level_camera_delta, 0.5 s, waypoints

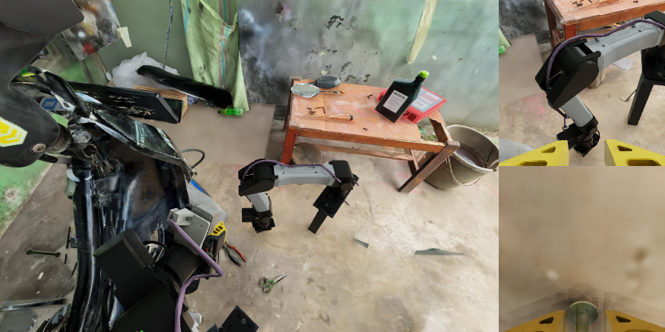R 63 1132 422, -1 100 -1, 97 1 26, 18. L -71 461 182, 46 38 80, 87 0 -50, 18. Camera 1151, 0 81 58, 100 0 0

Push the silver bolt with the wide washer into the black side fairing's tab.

R501500499500499499482 L500500500499499500499
